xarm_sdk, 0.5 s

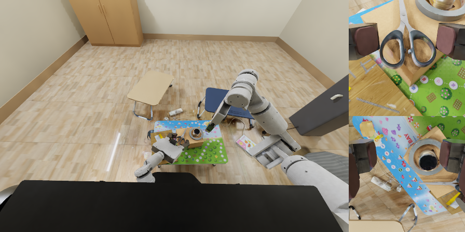R 517 -264 270, 18 0 -98, -82 55 -15, 101. L 468 -60 131, 66 -42 -62, -55 -84 -1, 62. Base. Camera 65 -3 965, 59 0 -80, 2 -100 2
right.set_servo_cartesian([517.3, -263.9, 270.0, -171.3, 6.1, -123.1])
right.set_gripper_position(850)
left.set_servo_cartesian([468.4, -60.2, 131.2, -178.8, -51.6, -34.1])
left.set_gripper_position(518)
base.move(0.0, 0.0, 0.0)

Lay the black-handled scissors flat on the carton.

right.set_servo_cartesian([517.1, -263.6, 269.7, -171.3, 6.1, -123.1])
left.set_servo_cartesian([469.9, -57.8, 126.1, -178.2, -51.6, -34.9])
left.set_gripper_position(260)
base.move(-0.1, 0.1, 0.0)
